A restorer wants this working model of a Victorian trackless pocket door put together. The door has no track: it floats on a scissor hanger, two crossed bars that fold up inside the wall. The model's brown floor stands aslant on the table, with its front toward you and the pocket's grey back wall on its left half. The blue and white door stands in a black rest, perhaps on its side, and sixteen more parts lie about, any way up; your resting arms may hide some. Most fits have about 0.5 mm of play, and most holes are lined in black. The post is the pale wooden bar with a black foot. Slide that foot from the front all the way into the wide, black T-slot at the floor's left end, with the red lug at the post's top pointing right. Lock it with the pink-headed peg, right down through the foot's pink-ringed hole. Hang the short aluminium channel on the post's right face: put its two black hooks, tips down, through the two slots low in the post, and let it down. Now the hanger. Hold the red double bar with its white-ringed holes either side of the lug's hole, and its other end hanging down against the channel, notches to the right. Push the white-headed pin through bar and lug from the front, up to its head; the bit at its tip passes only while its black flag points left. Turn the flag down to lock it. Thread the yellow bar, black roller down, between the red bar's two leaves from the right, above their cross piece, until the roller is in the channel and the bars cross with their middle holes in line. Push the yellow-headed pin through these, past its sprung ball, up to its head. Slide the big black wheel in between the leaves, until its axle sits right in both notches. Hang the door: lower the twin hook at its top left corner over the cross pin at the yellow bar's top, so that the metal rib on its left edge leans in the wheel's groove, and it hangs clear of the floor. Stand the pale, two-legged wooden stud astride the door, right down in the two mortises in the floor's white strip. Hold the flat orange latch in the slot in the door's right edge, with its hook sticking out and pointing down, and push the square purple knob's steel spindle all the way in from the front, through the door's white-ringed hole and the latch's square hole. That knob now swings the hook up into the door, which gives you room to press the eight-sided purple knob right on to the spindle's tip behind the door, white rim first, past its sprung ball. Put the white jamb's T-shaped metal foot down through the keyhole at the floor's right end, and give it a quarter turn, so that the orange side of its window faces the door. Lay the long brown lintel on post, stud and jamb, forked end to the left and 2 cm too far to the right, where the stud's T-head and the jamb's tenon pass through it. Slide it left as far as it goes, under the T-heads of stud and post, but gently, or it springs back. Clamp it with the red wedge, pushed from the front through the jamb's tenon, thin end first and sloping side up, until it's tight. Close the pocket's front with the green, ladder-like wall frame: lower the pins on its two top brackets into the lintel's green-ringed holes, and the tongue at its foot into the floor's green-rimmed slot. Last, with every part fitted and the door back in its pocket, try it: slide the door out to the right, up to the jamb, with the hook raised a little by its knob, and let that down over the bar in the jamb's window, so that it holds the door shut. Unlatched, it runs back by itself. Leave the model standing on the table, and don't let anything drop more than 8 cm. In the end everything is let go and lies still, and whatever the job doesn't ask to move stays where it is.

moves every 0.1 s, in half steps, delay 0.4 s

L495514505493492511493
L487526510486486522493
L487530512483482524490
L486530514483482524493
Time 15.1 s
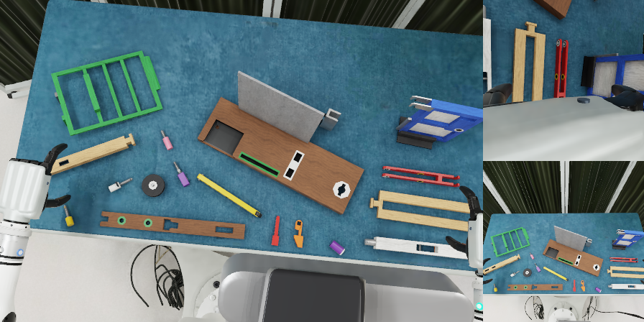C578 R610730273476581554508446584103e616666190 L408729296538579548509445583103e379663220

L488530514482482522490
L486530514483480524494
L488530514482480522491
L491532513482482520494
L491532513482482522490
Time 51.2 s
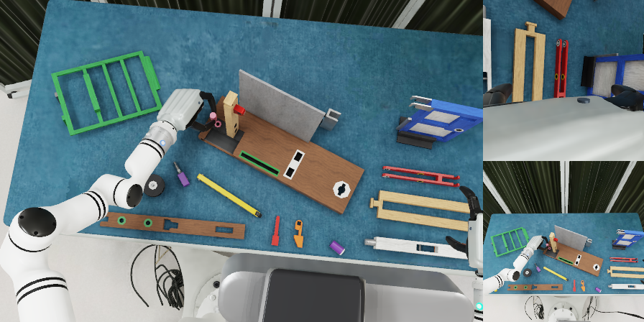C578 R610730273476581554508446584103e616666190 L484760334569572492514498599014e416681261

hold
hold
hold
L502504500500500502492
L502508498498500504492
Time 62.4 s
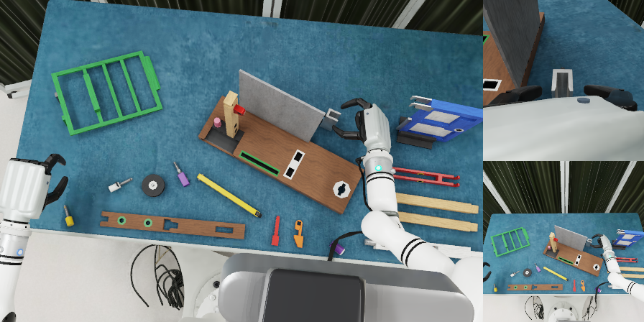C578 R559759334422550538543499590045e593689235 L408729296539579548508445583024e379664219

R494504503500500500487
R494504501500498500491
R494502501
R500502500500500500476
R498502498500500500478
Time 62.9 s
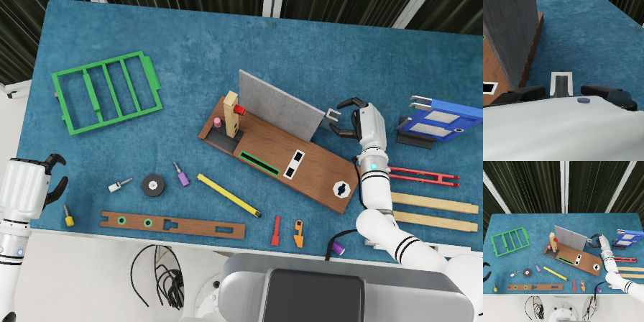C578 R557760335422549538543499590031e592691236 L408729296539579548508445583024e379664219

R498502498500500500485
R498502498498500500485
R500500498498500500485
R500500498
hold
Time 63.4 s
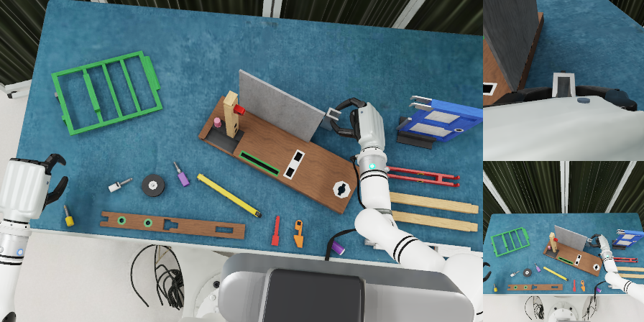C578 R556760335422549538543498590022e591691236 L408729296539579548508445583024e379664219

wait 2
R500486500
R500472500
R502460504
R504456504
R502472504
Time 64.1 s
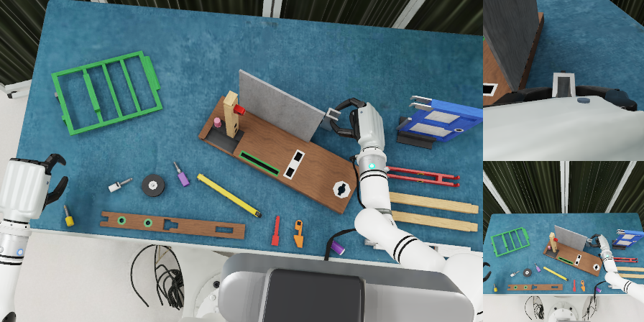C578 R556760334422550537542500591022e592690236 L408729296539579548508445583024e379664219

R502486504
R502496502
R502496502
hold
hold
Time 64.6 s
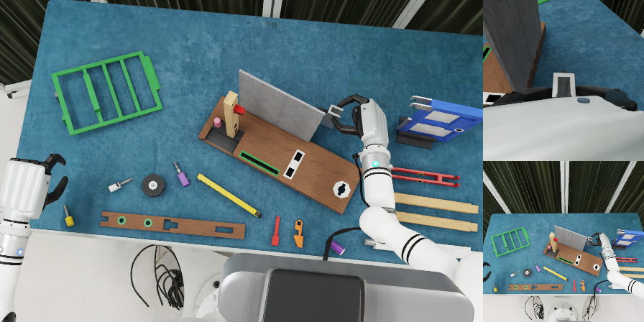C578 R556753335422550537543500590022e595684237 L408729296539579548508445583024e379664219

hold
R501484476500498486490
R500470452496496470490
R495466438493496477490
R489466439492496487490
R485472439493496491490
R475476443492494501490
R465480444489494509490
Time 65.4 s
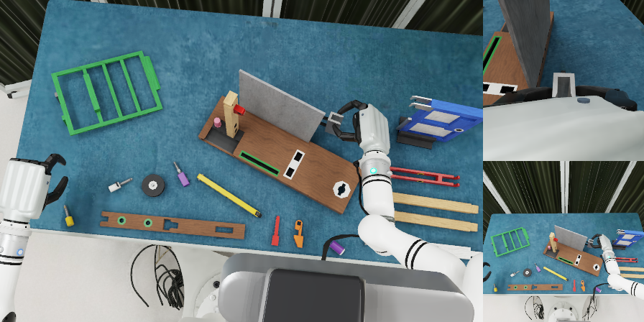C578 R555749327428561534540496592022e597679237 L408729296539579548508445583025e379664219

R461484442485494512490
R478488468493496507490
R466492484493498509490
R446494484488498516490
R427494478484496520490
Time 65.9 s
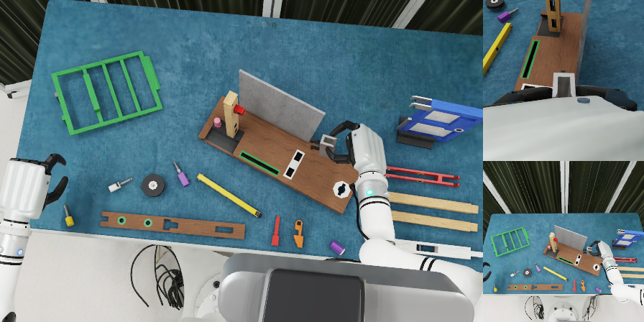C578 R547743311425562524534505594022e601671236 L408729296539579548508445583025e379664219

R426498491488498520490
R424502505490502517490
R421506509490502517490
R450504506495502511490
R455510513502506504490
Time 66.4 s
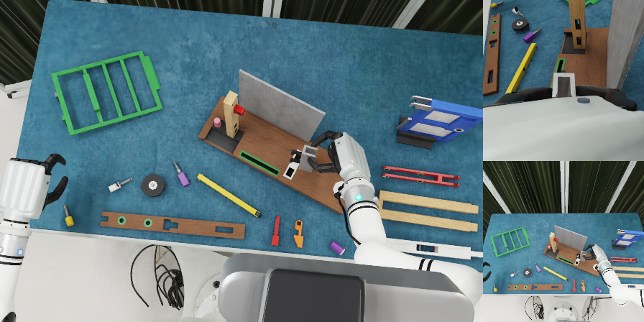C578 R535742307418555517531518593022e598669239 L408729296539579548508445583025e379664219

R447516526510510501490
R431516526512510501490
R443520527514512496490
R459518527517512492490
R468516522517510492490
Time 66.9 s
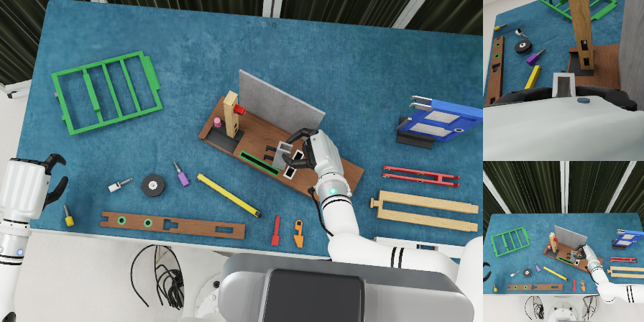C578 R521743312415549521535520592022e588676245 L408729296539579548508445583025e379664219

R479512511509506495490
R483510508507504495490
R485508512509506495490
R483508510507506495490
R485508508505504495490
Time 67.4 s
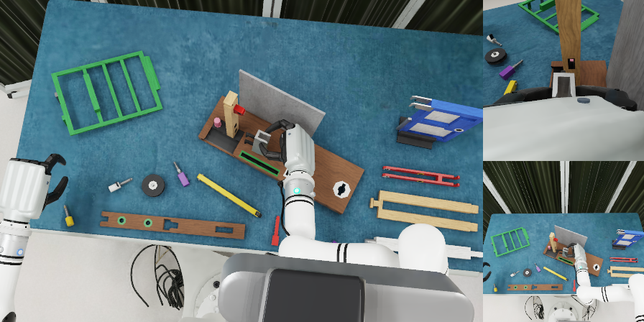C578 R512747318420549535543507590022e572687250 L408729296539579548508445583025e379664219

R487508510508504497490
R487508508508504497490
R487508506505502495490e462502504
R489504505e471494507
R494504503
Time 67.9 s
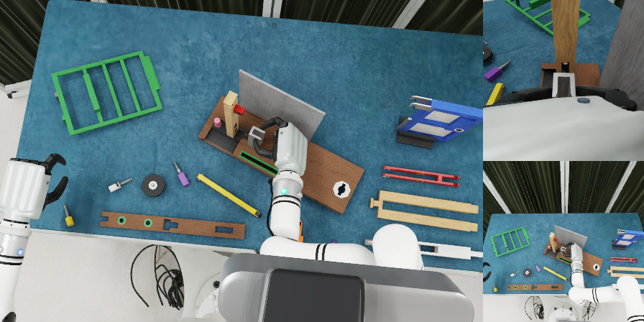C578 R509748321424549542548499588022e564691250 L408729296539579548508445583025e379664219

hold
R498504496
hold
hold
hold
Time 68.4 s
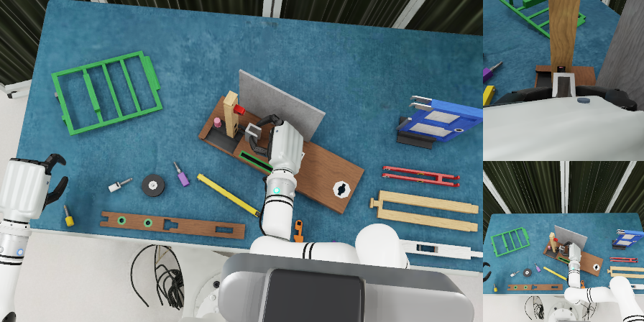C578 R507749322425550544549496587022e559692250 L408729296539579548508445583025e379664219

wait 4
R496500502502502500490
R492500503
R489500505
R491500507
R491500507
R491500505e483486508
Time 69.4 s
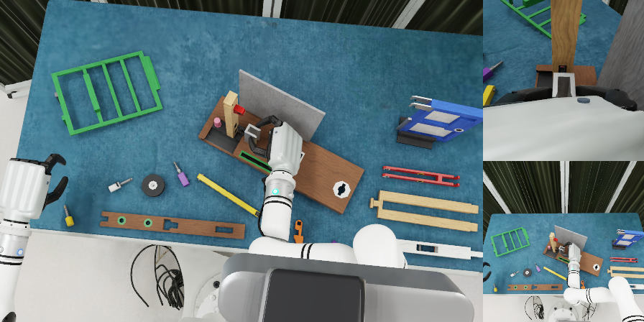C578 R506750322426550545549495587022e558692250 L408729296539579548508445583025e379664219

R495500505e485486510
hold
R502498504
R502498504
R502498504
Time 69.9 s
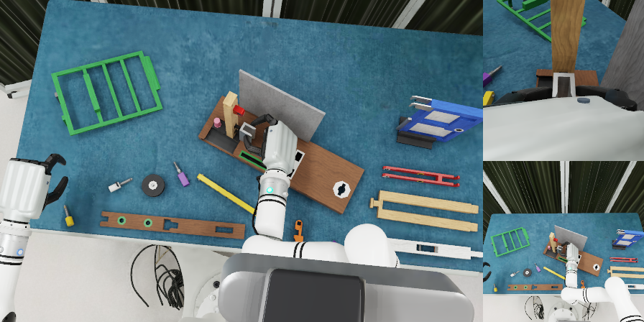C578 R504750323425549545549496587022e555692251 L408729296539579548508445583025e379664219

R502498504
R502498504
R502498504
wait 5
R494500503
R489500505
R483500508
R483500508
R489500505
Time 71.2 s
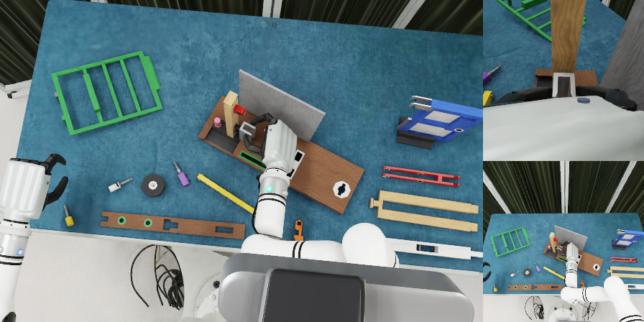C578 R504750324426550545549495587022e554691251 L408729296539579548508445583025e379664219

R494504503e485490506
R494508501e482490504
R496512500
R498512498
R498514498
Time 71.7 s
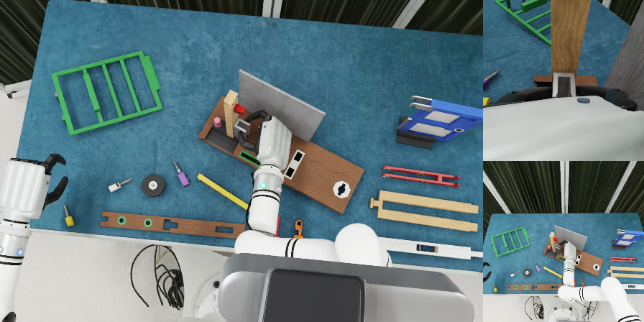C578 R501750325426549545550496587022e551691251 L408729296539579548508445583025e379664219

R498514498
R498510498e492496501
R498506498e494492503
hold
hold
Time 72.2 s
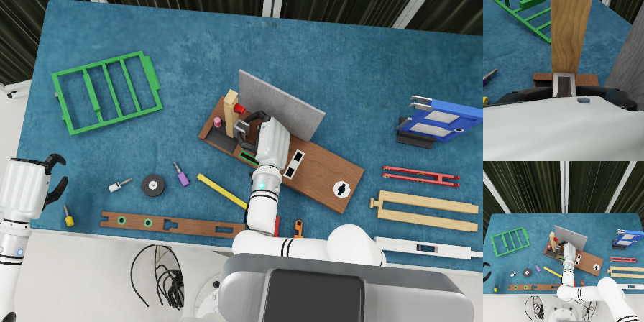C578 R500752326426549545550495587022e548690251 L408729296539579548508445583025e379664219

hold
R498502498500498500514
R498502498500498500505
hold
hold
hold
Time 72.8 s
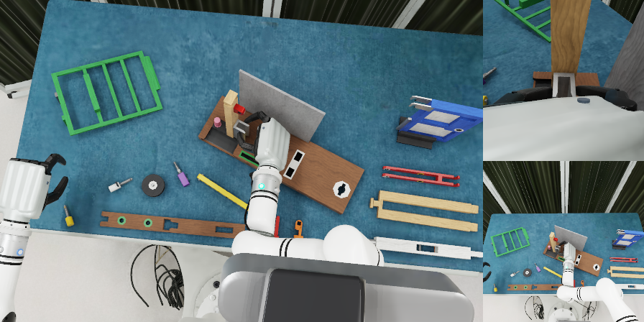C578 R500753326426549545550495587022e547690251 L408729296539579548508445583025e379664219

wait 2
R500502498500500502511
R502500498500500502511
R504500498500500500515
R506498497500500498514
R513492494500500498509e505482509
R519488492e509480511
R521488493
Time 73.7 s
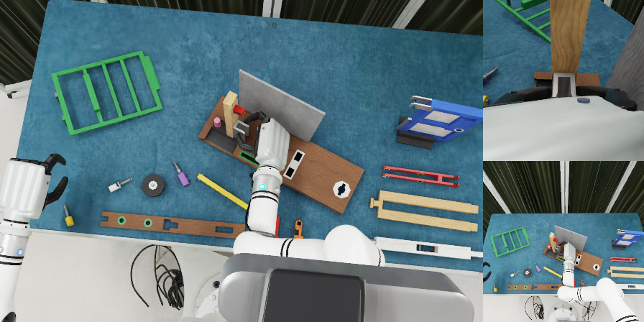C578 R500753325425549545549495587029e548689252 L408729296539579548508445583025e379664219

R514492496
R512494497
R514492496
R516492496
R516490496
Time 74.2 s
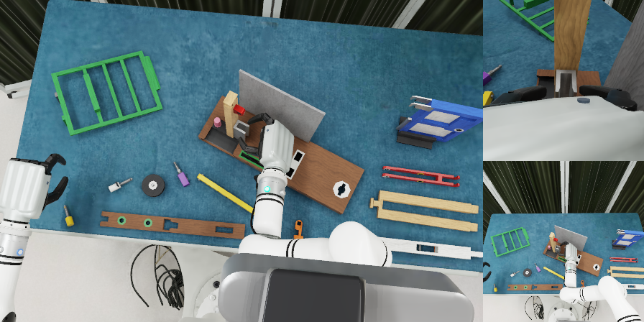C578 R503751323425549544548495587035e550687253 L408729296539579548508445583025e379664219

R511492495e499486506
R508496499e495488505
R504498502
R504498502
R504498502
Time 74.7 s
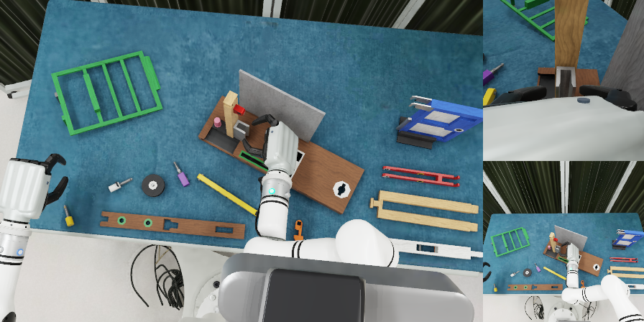C578 R505749322425549544549496587035e552685254 L408729296539579548508445583025e379664219

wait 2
R517506488486504500500 L506528497491492493500
R531514476470506500500 L509556493482482486500
R541514475464506498500 L515572490478478480500
R543512475466506498500 L513570492478476480500
R543514471466504498500 L513570494478478480500
R545516469464502498500 L513570492478478480500
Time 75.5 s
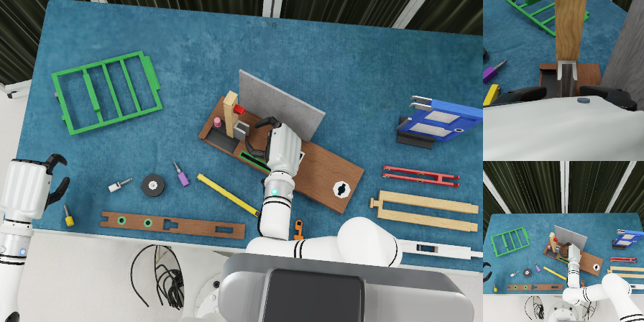C578 R508751319426554540550504587035e555681255 L409734296539580546501450587025e380667219

R550516466464500498500 L513570492478478480500
R556516463466498500500 L515568492478476480500
R560516461472492499500 L511562495478480482500
R560514461476488499500 L514554496482482482500
R554512465482488498500 L510544497486486488500
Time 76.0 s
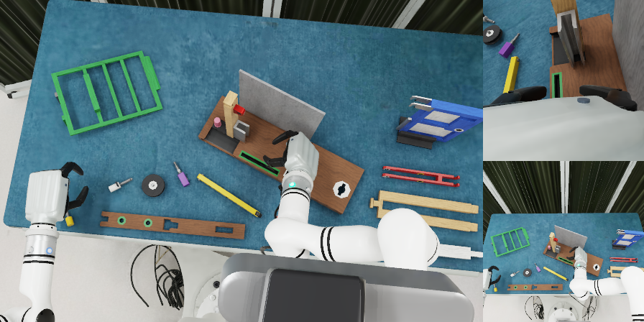C578 R519756311429567521551529581035e567670256 L412752294545581538477469592025e382676219

R557508467490486497505 L512544497484486488500
R560506465494480497505 L510546497484484488500
R564504466496478496500 L512546497486486488500
R568498476503478494500 L508526497491492493500
R572494481509476489500 L502506502
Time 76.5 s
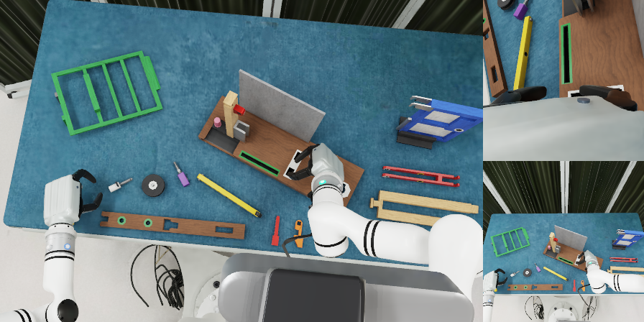C578 R533759301429571500543544579036e581661252 L414765292549581533460488591025e384683220

R557496487507482489500
R556492499509484487500
R563488509510482485500e532488468
R562490511508486485500
R560492517508492483500
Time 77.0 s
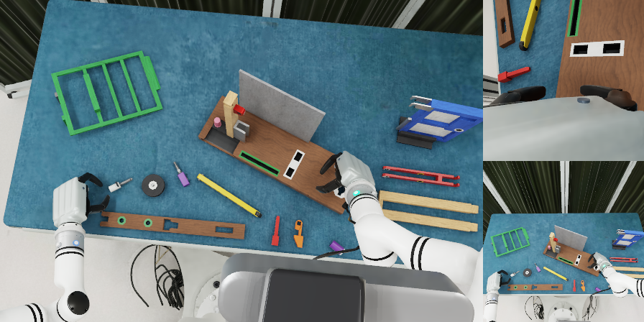C578 R549759295436576488530540587037e594656243 L416771292552580531453496588025e386686221

R561490523508490479500
R564490527507492477500
R564494529505494477500
R564498531505496475500
R562498529505498477500
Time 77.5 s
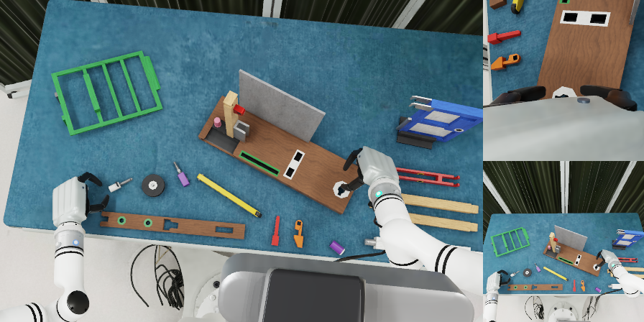C578 R563757298449585486524529593037e599653239 L416771292552580531453496588025e386686221

R561506523503496475500
R564516517501494474500
R558518511501494478500
R552526500505492477500
R551534490506490479500
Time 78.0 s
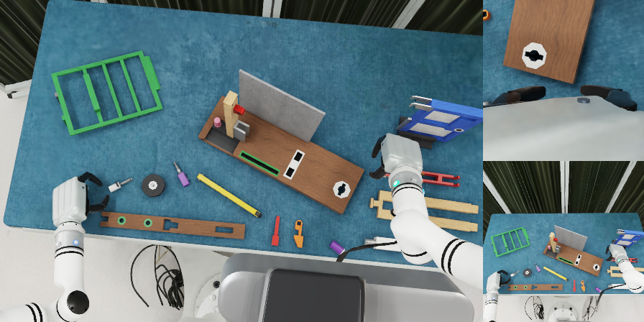C578 R581757305471595488525520595037e599653239 L416771292552580531453496588025e386686221

R549534486504492481500
R529520493503496488500
R521518493505494491500
R519518492505492491500
R525520487505496491500
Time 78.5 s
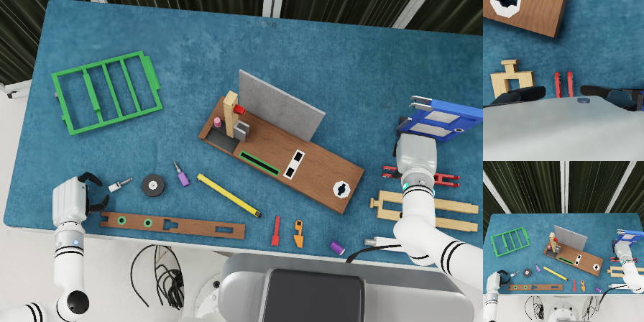C578 R593762305488599490522512597037e600658238 L416771292552580531453496588025e386686221

R515516492505496493500
R513514492503496494500
R511512495502496496500
R511510495502498496500
R511510495504498496500
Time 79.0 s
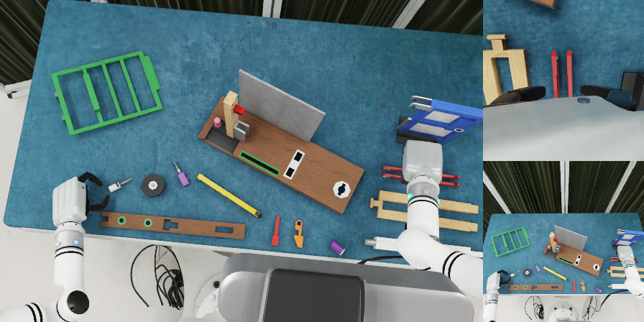C578 R598766303495600494518507598037e602664236 L416771292552580531453496588025e386686221

R509512495504496496500
R508508497
R502504498
hold
hold
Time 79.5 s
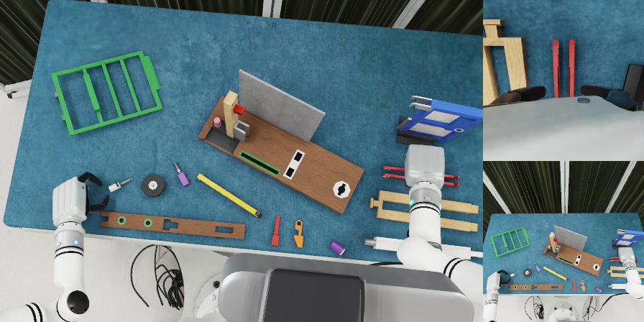C578 R601768302499600496515504599037e603667234 L416771292552580531453496588025e386686221

hold
R498514498504500500500 L506510503
R498522498 L511518507
R500526496504500500500 L515520506
R500516500 L511512505
R500514500 L508510503
R500514502502500500500 L506512503
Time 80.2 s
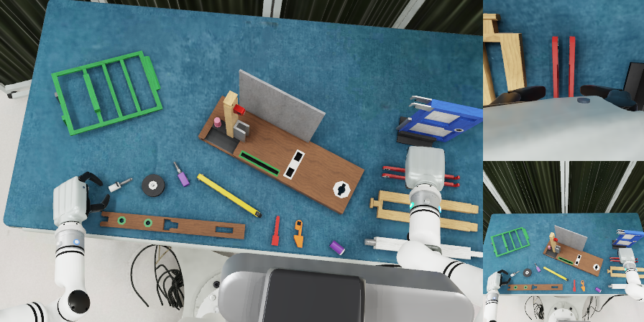C578 R601771301500600498515502599037e603670233 L417773293551580531453496588025e387687221

R500516500 L508514503
R500512498 L506510503
R500508500502500500491 L504508504500500498491
R502506502502500500491 L504506504500500500491
R502506500500500500493 L504504502500500500493
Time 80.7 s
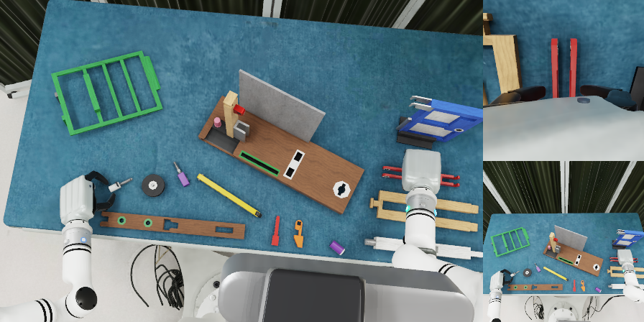C578 R601775301500600500515500599037e602675232 L419776294551580531453496588026e389690222

R500504500 L504502502
R500502500500500500473 L500502502500500500483
R500502500500500500474 L500500500500500500485
R500502500500500500483 L500500500500500500492
R500502500500500500483 L500500500500500500492
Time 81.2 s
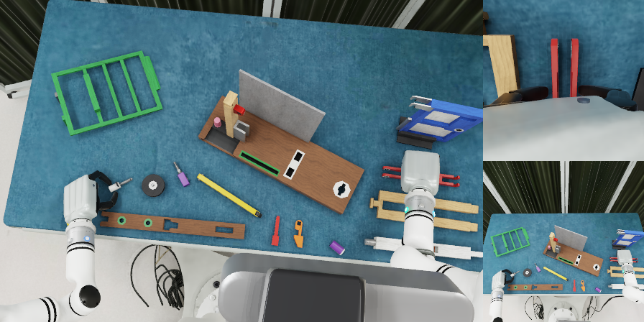C578 R601776301500600501515499599030e602677232 L420777294552580530454497588018e389691223

R500500500500500500483 L498500500500500500492
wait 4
R500486498 L500486500
R500470498 L500470500
R504460504 L498462500
R507456507 L496462502
R505472505 L496478500
R503488506 L496492502
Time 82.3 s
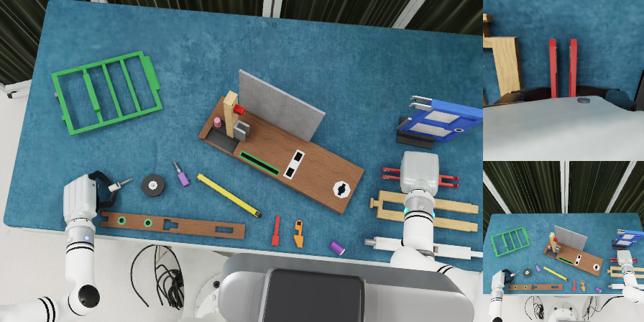C578 R600774300499600500515500599024e603676232 L420774294552580530454497589014e389690223

R502496502 L498498500
hold
hold
R502498504
R502498504
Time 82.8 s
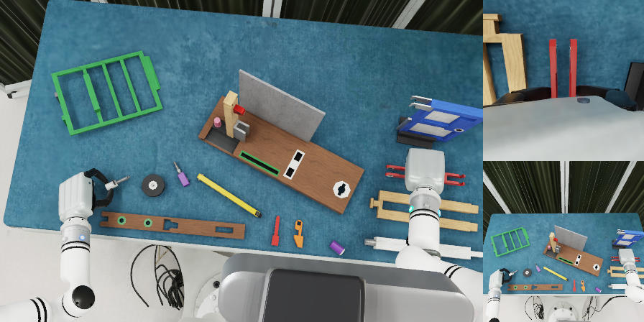C578 R601769301500600500515500599024e604671232 L420770294552580530454497589014e387686223

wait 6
R484476488510500503490 L514492502495496493492
R471454473519498508490 L531482504488492485492
R466444466523498509490 L539476509486492482492
R470442469523500509490 L537476510484492482492
R464444472523500511490 L535476508484492482492
R465446474522498512490 L535476508484494482492
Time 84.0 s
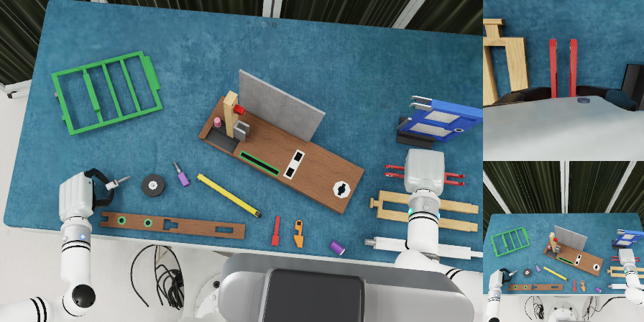C578 R597765299497600507514493599024e605671230 L422768295555579529451502587014e386684225

R459448477520496514490 L535478508484494482492
R453448481518494516490 L537476508484492482492
R452448484518492516490 L539476507484492482492
R447456492510486517490 L541474507484492482492
R441464499502482520490 L543472509484492480492
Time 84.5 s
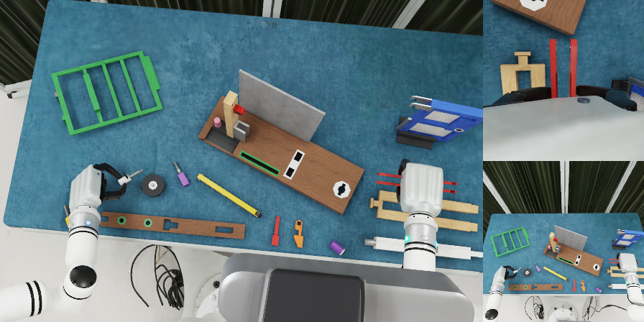C578 R588751293487596526514476596024e610671222 L431762297565573522447522582014e386677232

R452474504500484514490 L537476508486494482492
R447482508494482515490 L539474509484492480492
R435486514486480522490 L547470509479488476492
R455488509489484513490 L537476508486494484492
R459490507489490513490 L533478506488494485492
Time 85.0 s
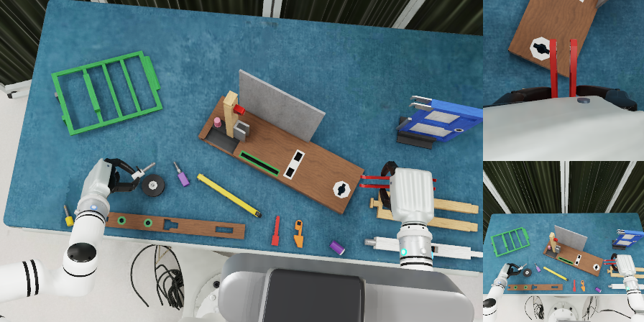C578 R575741291469590531507470595024e611668219 L441755298575564517447542574014e388668239

R442490507486492522490 L537476508484490482492
R444488507490492519490 L537476510486494484492
R446488506492496519490 L535476510486494484492
R438484507493500525490 L537476510484490480492
R436484506493498525490 L539474509486492482492
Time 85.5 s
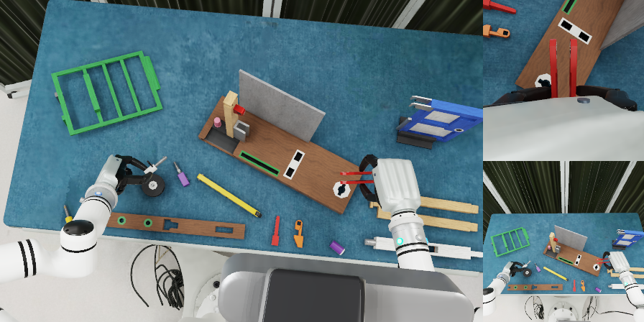C578 R561738294451586517500481598024e610660223 L450749300583554515450561562014e390659245

R436486506495502525490 L539474507486492482492
R435484510495506529490 L541472509484490480492
R440486507497506525490 L537476510486492482492
R443488513499510524490 L539474509484492480492
R436486520499514528490 L544470511481490478492
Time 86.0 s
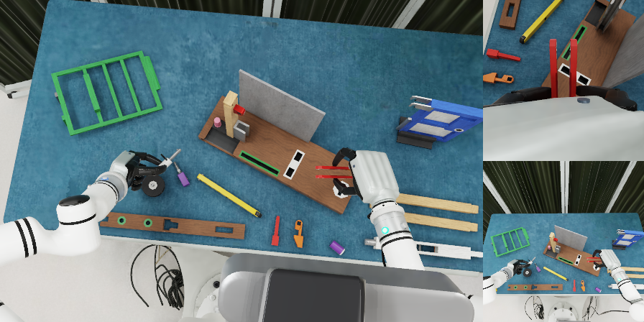C578 R547735296436576512503486599024e608661228 L458744302589543514456575550014e394652249

R447488514499510522490 L538472512486490482492
R450492520501512522490 L537474510486490482492
R445494531501516526490 L543472509481488478492
R452496520500510520490 L535478508486492484492
R457500527500514520490 L537478506484492484492
